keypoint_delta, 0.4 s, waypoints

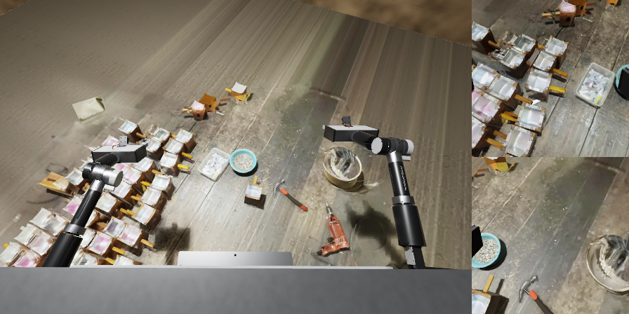R 408 741 553, 0 68 73, 100 0 0, 82. L -411 776 489, 0 68 73, 100 -1 1, 82. Base. Camera 1449, 0 87 49, 100 0 0

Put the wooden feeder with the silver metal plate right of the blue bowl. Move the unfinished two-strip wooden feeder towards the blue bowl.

R500500500500500500500500500 L500500500 B520501500
